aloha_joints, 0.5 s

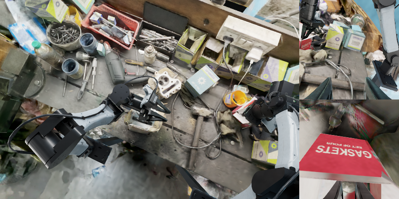R joints 3 129 110 -71 -2 111, 439 -285 64, 1 3 -100, -95 32 0, 16. L joints -20 95 31 64 69 -21, 264 48 190, 2 -100 0, -93 -2 36, 35. Camera 184 74 844, 17 8 -98, 42 -91 0
[-0.348, 1.657, 0.533, 1.113, 1.200, -0.359, 0.35, 0.046, 2.252, 1.923, -1.233, -0.034, 1.939, 0.16]

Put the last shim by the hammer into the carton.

[-0.348, 1.657, 0.533, 1.113, 1.200, -0.359, 0.36, 0.045, 2.260, 1.914, -1.224, -0.037, 1.938, 0.00]
